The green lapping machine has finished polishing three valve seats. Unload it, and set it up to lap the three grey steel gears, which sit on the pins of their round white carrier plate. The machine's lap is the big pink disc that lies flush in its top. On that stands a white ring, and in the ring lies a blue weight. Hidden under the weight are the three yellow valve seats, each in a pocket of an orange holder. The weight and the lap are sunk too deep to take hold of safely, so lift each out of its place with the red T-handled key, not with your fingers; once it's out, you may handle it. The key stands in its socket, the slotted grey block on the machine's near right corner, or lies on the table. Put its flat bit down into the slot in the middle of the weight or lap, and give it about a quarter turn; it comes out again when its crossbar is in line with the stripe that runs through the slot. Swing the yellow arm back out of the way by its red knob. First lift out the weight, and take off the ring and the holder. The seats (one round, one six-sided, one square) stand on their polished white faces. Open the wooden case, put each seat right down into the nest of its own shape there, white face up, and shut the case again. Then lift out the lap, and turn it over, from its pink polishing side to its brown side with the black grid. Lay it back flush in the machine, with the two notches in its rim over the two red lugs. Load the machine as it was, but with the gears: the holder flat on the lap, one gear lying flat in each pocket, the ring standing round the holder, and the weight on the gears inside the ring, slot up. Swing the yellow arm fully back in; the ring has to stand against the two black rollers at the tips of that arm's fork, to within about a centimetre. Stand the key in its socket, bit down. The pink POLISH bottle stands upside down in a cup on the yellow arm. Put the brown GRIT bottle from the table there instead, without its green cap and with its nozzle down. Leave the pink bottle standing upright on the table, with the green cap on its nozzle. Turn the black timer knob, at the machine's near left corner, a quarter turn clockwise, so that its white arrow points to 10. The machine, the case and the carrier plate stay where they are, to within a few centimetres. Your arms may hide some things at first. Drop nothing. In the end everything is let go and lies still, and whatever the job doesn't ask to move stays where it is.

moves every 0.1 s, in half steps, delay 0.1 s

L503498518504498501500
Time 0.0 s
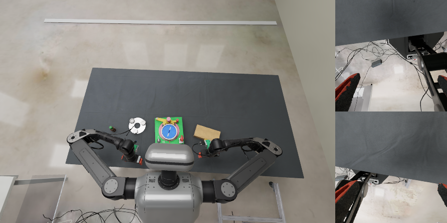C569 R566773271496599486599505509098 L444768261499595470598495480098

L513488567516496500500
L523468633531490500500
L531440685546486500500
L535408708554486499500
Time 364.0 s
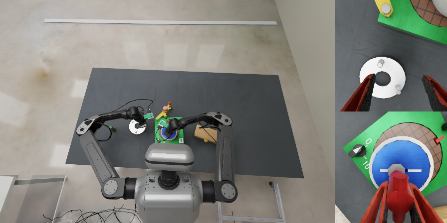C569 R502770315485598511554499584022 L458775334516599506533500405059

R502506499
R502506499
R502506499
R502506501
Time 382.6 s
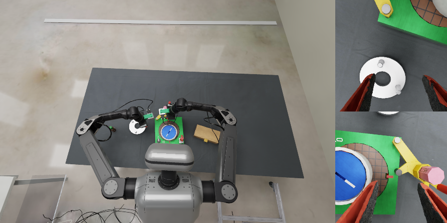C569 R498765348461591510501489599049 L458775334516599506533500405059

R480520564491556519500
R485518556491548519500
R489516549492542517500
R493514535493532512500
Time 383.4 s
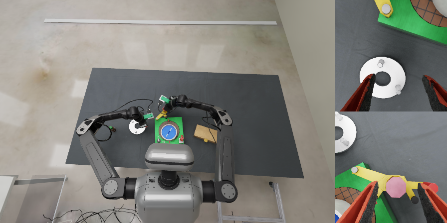C569 R494768363453585524545500589049 L458775334516599506533500405059

R499506498
R499506498
R499506498
R499504498
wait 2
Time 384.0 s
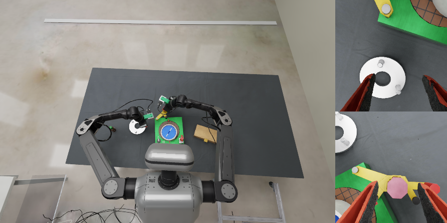C569 R494768363453585524545500589049 L458775334516599506533500405059

hold
R502512499
R502524499500504500500
R501534498
R499530496
R499528496
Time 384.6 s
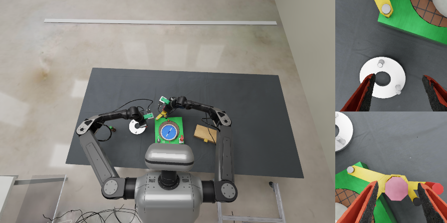C569 R495772363454585525547500588049 L458775334516599506533500405059

R498528499
R499532498
R499524498
R499516496
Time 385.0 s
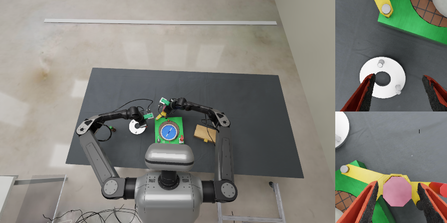C569 R495778363454585524548501588049 L458775334516599506533500405059

R498508499
R498504499500498500492
R498502501500500500492
R498500499500500500484
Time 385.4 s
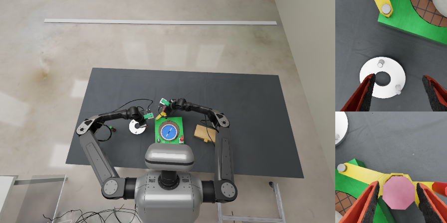C569 R495779363454585524547500588042 L458775334516599506533500405059

R498500499500500500484
R498500499500498500484
R498500499500498500484
R498500501500500500492
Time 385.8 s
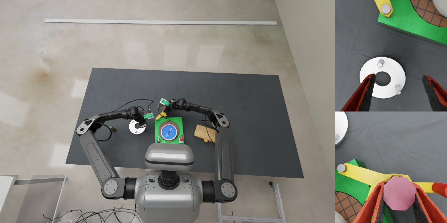C569 R495779363454585524547500588030 L458775334516599506533500405059

R500500500500500500492
R502494499500500500492
R504488499
R504480501
R504476501
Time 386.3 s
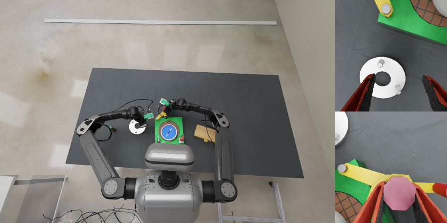C569 R495779363454586524547500588030 L458775334516599506533500405059

R501466502
R501462502
R501470502
R502468501
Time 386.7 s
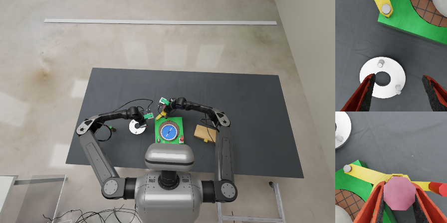C569 R494774363454586524547500588030 L458775334516599506533500405059

R502466499
R503460503
R506466507
R508466508
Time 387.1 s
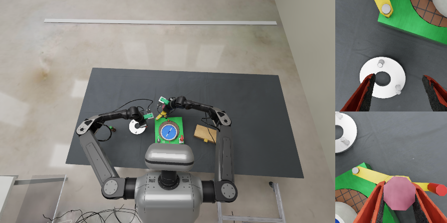C569 R493770362453585523546501589030 L458775334516599506533500405059

R508464506
R508462506
R506472507
R508484506
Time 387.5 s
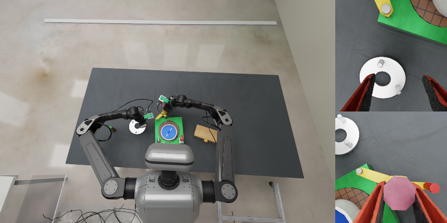C569 R493765362453585524546501589030 L458775334516599506533500405059

R507492504
R507494504
R507492504
R507494502
R505494503
R503496503
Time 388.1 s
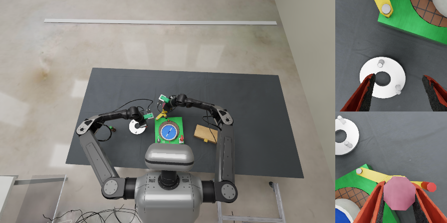C569 R494764363454585524547500589030 L458775334516599506533500405059

hold
hold
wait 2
R504498491493506504490
R513490463475518513490
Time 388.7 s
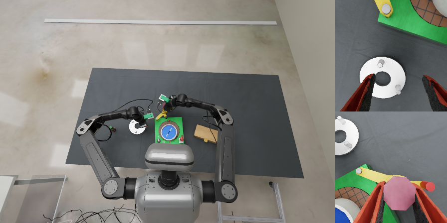C569 R494764362453585523548502588030 L458775334516599506533500405059

R525478435452530522490
R535464418439538527490
R541454418437542526490
R543456430443536520490
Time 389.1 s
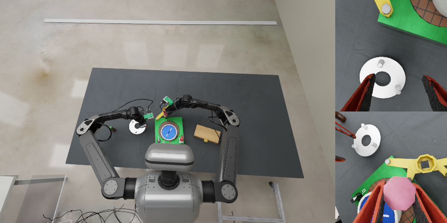C569 R497759348444583504562538569030 L458775334516599506533500405059

R533468455462524513490
R519484486485512506490
R506494498
hold
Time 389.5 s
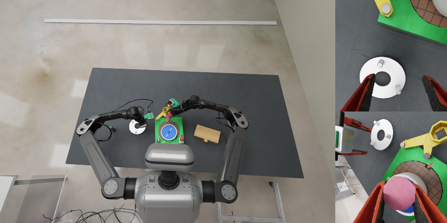C569 R502754340438579495567556549030 L458775334516599506533500405059

R496498499
R496500499
R496498499
hold
R500502494496502501490
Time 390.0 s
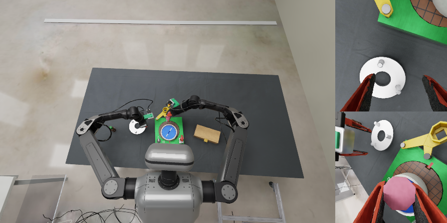C569 R502754340438578495567556549030 L458775334516599506533500405059

R509504479483510505490
R519506457461522511490
R535510438444534514490
R547512424427542514490
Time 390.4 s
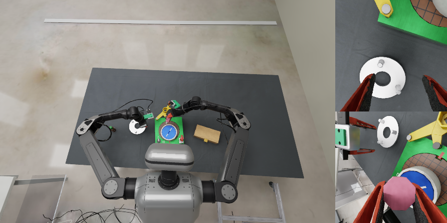C569 R503752334433573488568567531030 L458775334516599506533500405059

R555506416415546515490
R562496416404552514490
R564490418396556513490
R566484423393554511490
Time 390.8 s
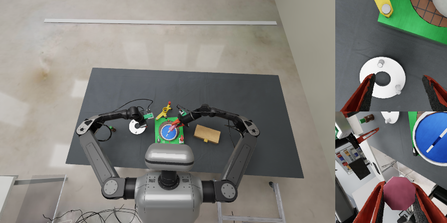C569 R511749316418549472557569455030 L458775334516599506533500405059

R566480432393552509490
R565478442394550507490
R562480454400544505490
R556484464412538504490
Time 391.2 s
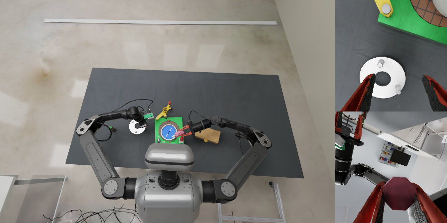C569 R521743304406523474530517406030 L458775334516599506533500405059

R546488473426530504490
R535492478445522503490
R523500487465514501490
R512504492485506500490
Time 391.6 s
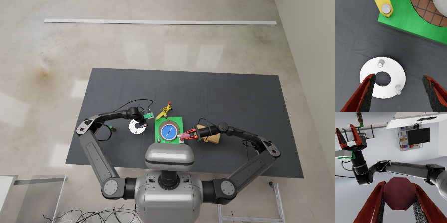C569 R527740301403513482516482403030 L458775334516599506533500405059

R505504496
R501502498
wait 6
L508496500503502497500
L530488502509508487500
L558474500520518476500
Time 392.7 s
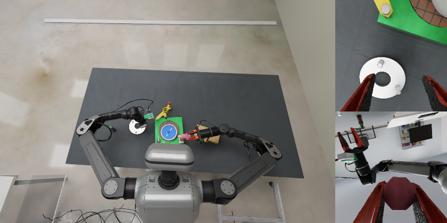C569 R528740300402512483514478404030 L461774334519598507531501405059

L583456493530526465500
L602438480533534455500
L611420461536540450500
L614402439535544447500
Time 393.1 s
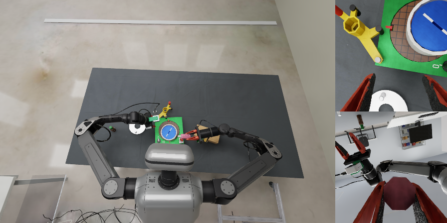C569 R528740300402512483514478404030 L482763331550584520511517402059

L607390414534548445500
L590386400533548447500
L569392389528546451500
L549406395522540459500
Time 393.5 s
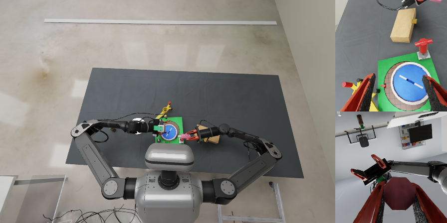C569 R528740300402512483514478404030 L502741312583555513489538408059

L528428413516530468500
L514456444509518481500
L502482477504508493500
L499494496
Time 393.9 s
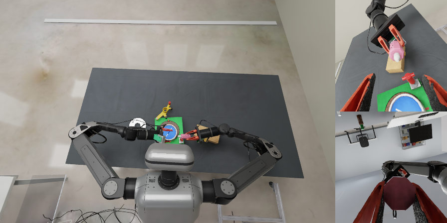C569 R528740300402512483514478404030 L506731300591541503482547414059

hold
hold
hold
L515508502
L550526507500498500500
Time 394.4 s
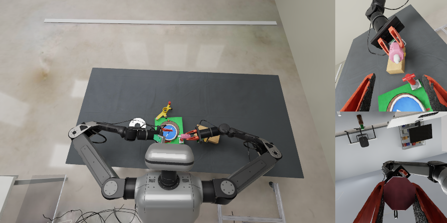C569 R528740300402512483514477404030 L506731300591540504483547414059

L566532504
L549520490
L519506493
L504502501
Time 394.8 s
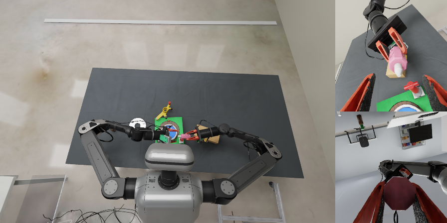C569 R528740300402512483514477404030 L515735300591540503482547414059

L501502504
hold
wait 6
L510506499498500501492
L518510499498500501492
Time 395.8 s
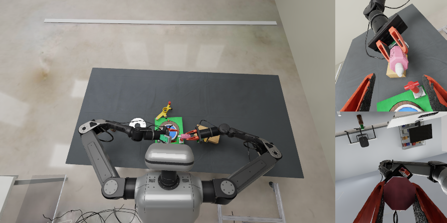C569 R528740300402512483514477404030 L515735301591541504483547414056

L523512494498500501492
L525510491
L517506493
L515506494
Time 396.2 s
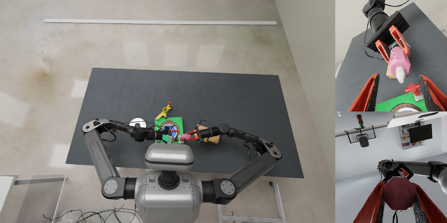C569 R528740300402512483514477404030 L519737301591541505483547413049

L513506496
L515508496
L515506496498502499500
L515506496
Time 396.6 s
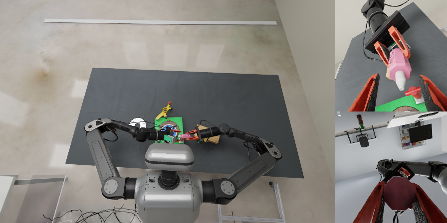C569 R528740300402512483514477404030 L521738301591541505483547413049

L513506496
L511504495
L509504495
L509502495
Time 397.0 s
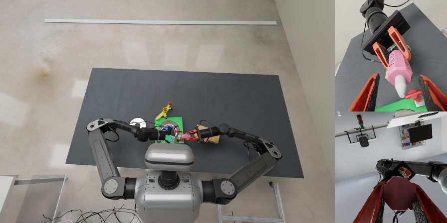C569 R528740300402512483514477404030 L522739301591541504483547413049

L510504497
L512504497
L510504497
L509502495
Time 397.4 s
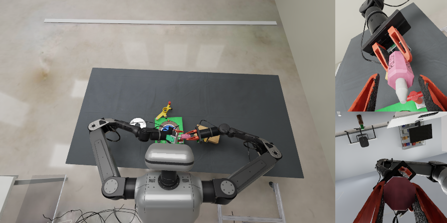C569 R528740300402512483514477404030 L524739301591541504483546413049

L507502496
L507502496
L507502496
L508502498
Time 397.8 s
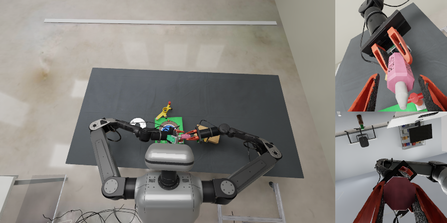C569 R528740300402512483514477404030 L525740301591541504483547413049

L507504496
L507504496
L507502496
L506502498
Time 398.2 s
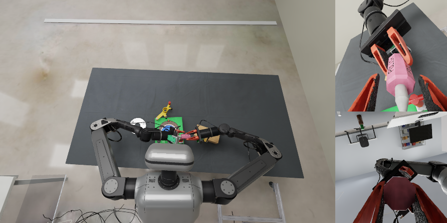C569 R528740300402512483514477404030 L526740301591541504483546413049

L507502496
L507502496
L505502496
L503500497498502501492
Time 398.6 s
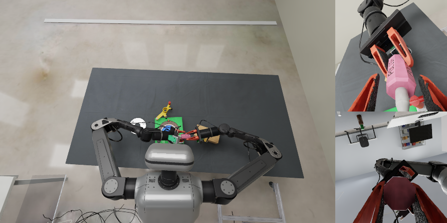C569 R528740300402512483514477404030 L526741301591541504483546413049

L503500495498502501492
L503500495500502500484
L503500495500502500484
L501498496500502500484
